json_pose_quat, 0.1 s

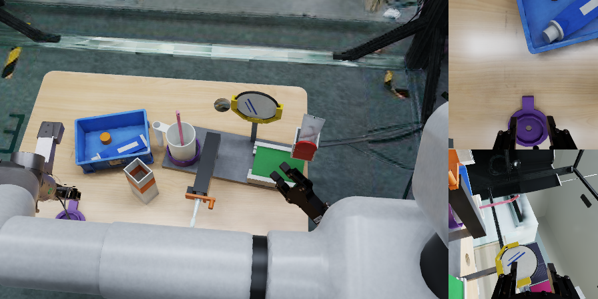R 328 138 186, 63 73 25, -1 -32 95, 41. L 274 643 80, 27 2 -96, 5 -100 -1, 41. Camera -147 225 1115, 49 4 -87, 8 -100 0
{"right": {"position": [0.328, 0.138, 0.186], "rotation": [0.199, 0.271, 0.549, 0.765], "gripper": 0.041}, "left": {"position": [0.274, 0.643, 0.080], "rotation": [0.006, -0.991, -0.023, -0.135], "gripper": 0.041}}

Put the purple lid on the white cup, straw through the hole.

{"right": {"position": [0.328, 0.139, 0.186], "rotation": [0.199, 0.272, 0.550, 0.764], "gripper": 0.042}, "left": {"position": [0.270, 0.649, 0.074], "rotation": [0.004, -0.991, -0.031, -0.127]}}
